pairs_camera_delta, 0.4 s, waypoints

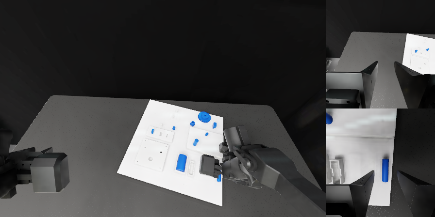R 211 235 523, -2 49 87, 97 21 -10, 43. L -261 93 304, -7 -18 98, 100 3 8, 32. Camera 581, 6 -62 -78

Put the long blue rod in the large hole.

R: position x=-1 y=+10 z=+13 rotation rx=-0.2 ry=-0.1 rz=+0.8 grip=-1 | L: position x=+0 y=+0 z=+0 rotation rx=-0.1 ry=+0.0 rz=+0.0 grip=-1
